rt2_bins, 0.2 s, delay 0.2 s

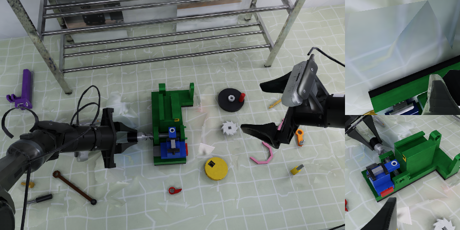R 335 -149 216, 49 65 -58, 81 -59 3, 100. L 383 129 44, 25 -67 -70, 92 -7 39, 26. Camera 92 59 676, 47 -7 -88, -14 -99 0

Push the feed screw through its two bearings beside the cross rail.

0 128 128 128 128 128 128 1 128 128 128 128 128 128 255
